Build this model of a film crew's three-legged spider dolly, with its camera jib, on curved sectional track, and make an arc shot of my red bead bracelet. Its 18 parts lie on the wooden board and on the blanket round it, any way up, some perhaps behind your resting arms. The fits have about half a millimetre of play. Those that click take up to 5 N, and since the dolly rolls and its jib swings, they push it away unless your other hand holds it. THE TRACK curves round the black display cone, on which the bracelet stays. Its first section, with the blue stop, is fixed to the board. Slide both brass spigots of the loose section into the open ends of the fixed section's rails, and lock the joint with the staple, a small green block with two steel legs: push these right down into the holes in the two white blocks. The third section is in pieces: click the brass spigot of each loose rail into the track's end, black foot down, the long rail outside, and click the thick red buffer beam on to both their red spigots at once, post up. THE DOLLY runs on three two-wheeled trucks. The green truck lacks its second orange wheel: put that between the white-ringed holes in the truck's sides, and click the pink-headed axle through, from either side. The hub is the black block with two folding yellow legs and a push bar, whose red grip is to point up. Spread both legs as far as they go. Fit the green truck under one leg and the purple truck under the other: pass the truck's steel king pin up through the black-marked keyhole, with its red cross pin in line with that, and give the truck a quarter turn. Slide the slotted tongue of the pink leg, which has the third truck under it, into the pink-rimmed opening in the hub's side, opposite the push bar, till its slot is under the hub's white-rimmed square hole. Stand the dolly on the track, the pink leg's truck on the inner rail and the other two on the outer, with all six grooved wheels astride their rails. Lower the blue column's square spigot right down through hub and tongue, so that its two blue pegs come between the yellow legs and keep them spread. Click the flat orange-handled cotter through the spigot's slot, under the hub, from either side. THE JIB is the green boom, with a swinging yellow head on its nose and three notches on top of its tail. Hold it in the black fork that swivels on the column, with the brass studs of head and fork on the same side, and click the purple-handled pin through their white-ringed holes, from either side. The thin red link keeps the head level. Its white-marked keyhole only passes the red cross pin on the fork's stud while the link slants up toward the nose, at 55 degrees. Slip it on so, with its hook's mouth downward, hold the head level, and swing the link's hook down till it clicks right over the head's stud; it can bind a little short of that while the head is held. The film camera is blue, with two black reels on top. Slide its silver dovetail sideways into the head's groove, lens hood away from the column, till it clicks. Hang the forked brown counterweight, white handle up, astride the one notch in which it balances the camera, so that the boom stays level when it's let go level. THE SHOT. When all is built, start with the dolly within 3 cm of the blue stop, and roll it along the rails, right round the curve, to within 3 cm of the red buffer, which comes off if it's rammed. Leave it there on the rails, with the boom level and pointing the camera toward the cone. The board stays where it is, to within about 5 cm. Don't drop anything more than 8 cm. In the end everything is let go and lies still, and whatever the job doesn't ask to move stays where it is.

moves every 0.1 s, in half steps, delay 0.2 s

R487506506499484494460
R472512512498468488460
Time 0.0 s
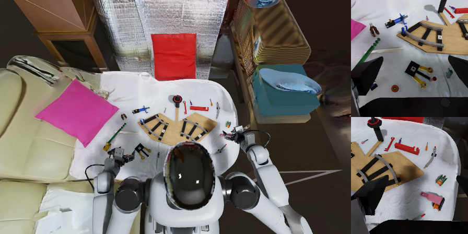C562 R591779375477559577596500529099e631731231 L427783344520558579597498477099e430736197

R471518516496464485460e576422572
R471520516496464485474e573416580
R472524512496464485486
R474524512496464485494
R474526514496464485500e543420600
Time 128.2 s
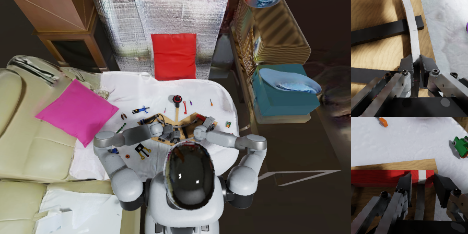C562 R576833411543571556581499441032e612737325 L512839374557582501504498400013e407729329

R492502497
R492502497
R492502497
R492502499
R492502499
R492502497
R492502499
R494504499
R496504501
R496504501500498500514 L500498498
R496504499500498500514
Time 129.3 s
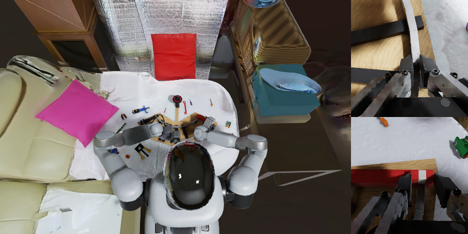C562 R576833411542571557581499442032e613737325 L512839374557582501504498400013e407729329

R490486488500498500512 L500498498500500500514
R490468476 L500498498500500500512
R484452473 L488480496498500500510
R482446475 L483462493
R490464486 L486460496
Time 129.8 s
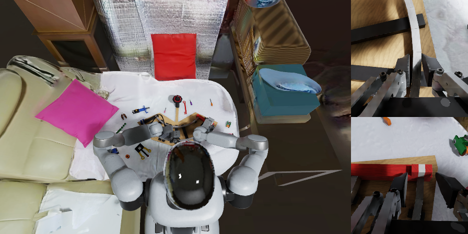C562 R572828407541571557582499443044e613736325 L510838374556583501505498400023e405728328

R498486498 L497470493
R510498502 L502478490
R510498502 L499482492
R510498502e502484510 L501484492
R510500502e502482512 L501486492
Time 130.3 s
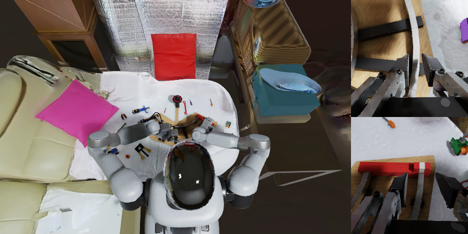C562 R570824405540571557582500443044e615734325 L506831375556583502505498400023e401724327

R508498503 L501486494
R506500501 L501486494
R506500501 L503490494
R506498503 L503494492e497506493
R506498503 L505496493e497508493
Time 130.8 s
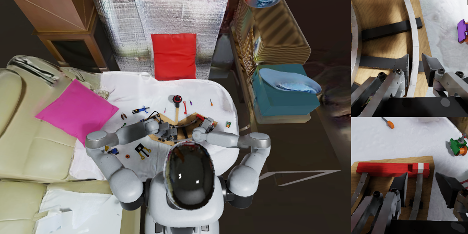C562 R571824405541571558582499443044e615732326 L505828375556583502505498400023e400723326

R504500501 L505500491
R504500501 L505502491
R504500501 L505500491
R504500501 L505500491
R504500501 L505500491
R504500501 L505500493
R504500501 L505500493
L505500495
L503500494
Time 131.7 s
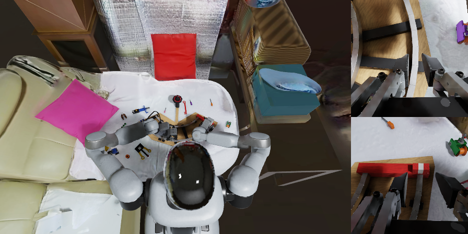C562 R571824405541571558582499443044e617731325 L506828374557582501505498400023e399724325

L503502494
L503502494
L503500496
L503500496
L503500496
L503500496
L503500496
L503500496
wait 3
R530500501495496505500
R559502501493492509500
R572496505495494507500
R558504503496492510500
R558512503494490511500
R563514500495494507500
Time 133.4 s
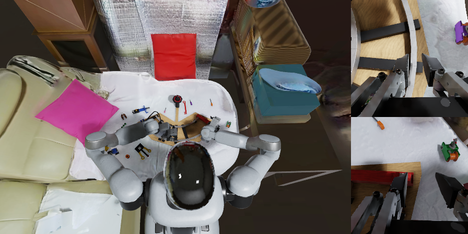C562 R584825406533576556585502447044e626727319 L506828374557582501505498400023e399724325

R562518502495494507500e535490457
R559526501495492509500e531492458
R562526502495496507500
R538514502495498503500
R526514502497496504500
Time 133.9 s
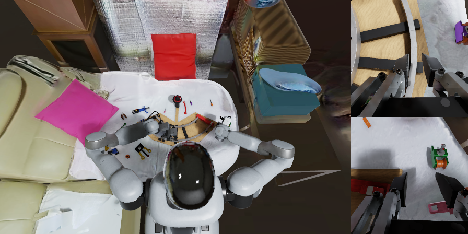C562 R599830406524581554588506453044e635722310 L506828374557582501505498400023e399724325

R522516503497494506500
R533518499
R524514500498498502500
R514512498
R512510500500498502500
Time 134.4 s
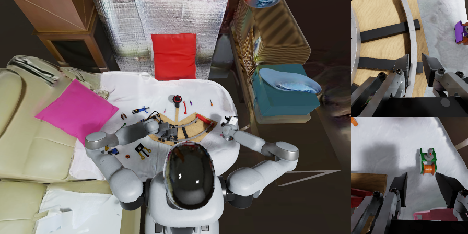C562 R606833406520583553589507455044e637720307 L506828374557582501505498400023e399724325

R510512498
R512512498498498502500
R512512498
R510508500498498502500
R502506498
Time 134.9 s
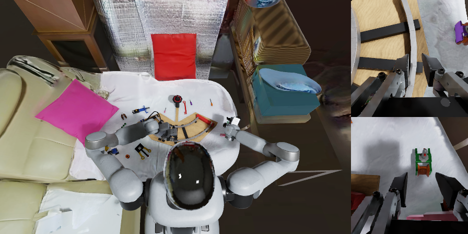C562 R609835407519583553589508456044e637720306 L506828374557582501505498400023e399724325

Re501506492
R496502499e501508492
hold
hold
hold
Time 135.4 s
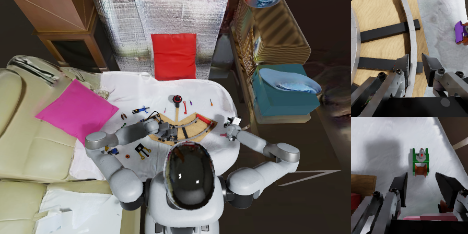C562 R610836406518584552590508456044e637721305 L506828374557582501505498400023e399724325

hold
R501518504
R503530509500500502500
R503534509
R505524505
R503520505
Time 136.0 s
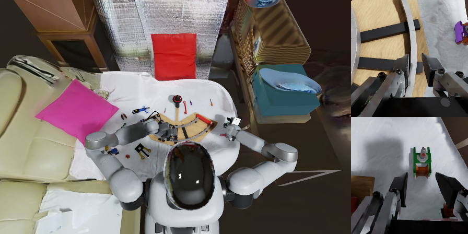C562 R610840408517584552590509456044e636723306 L506828374557582501505498400023e399724325

R503518507
R501516508
R501516506
R501516506
R501516504
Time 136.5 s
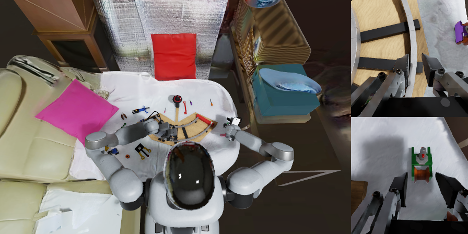C562 R611844410517584552589509456044e634726308 L506828374557582501505498400023e399724325

R499512504
R500506500500500500460
R498504500500498502460
R498502500500498502466
R498502498500500500471
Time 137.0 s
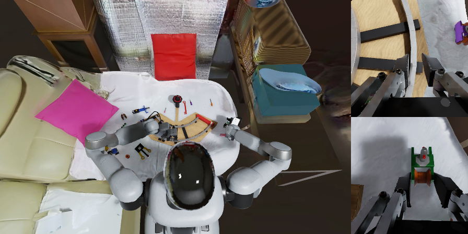C562 R611846411517584552590509456029e633727309 L506828374557582501505498400023e399724325

R498502498500500500471
R498502498500500500471
R496502497
R496502497
R496502497
R496502499
R496502499
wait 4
R500484512
R502468527
R508466554
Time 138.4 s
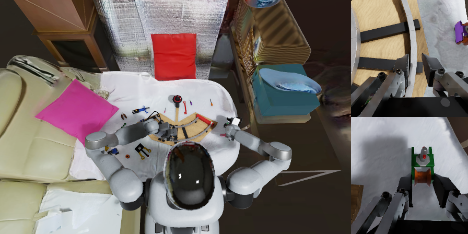C562 R611846411517584552590509457030e632727310 L506828374557582501505498400023e399724325

R514474569
R512484550
R516492543
R512498540
R511494544
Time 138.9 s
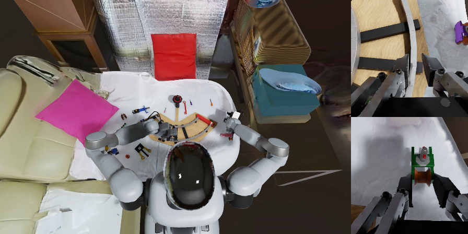C562 R613842422517584551590509457030e629727314 L506828374557582501505498400023e399724325

R513494536e484514510
R510494524e491512503
R507500517
R508504515
R507504517
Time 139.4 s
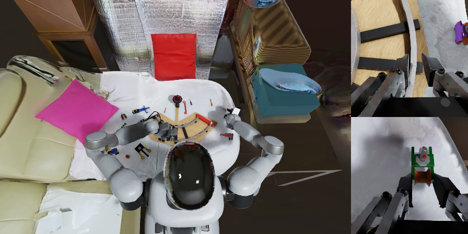C562 R614842429517584552590509457030e625729318 L506828374557582501505498400023e399724325

R507502517
R507502517
R507502517
R508500511
R507496507
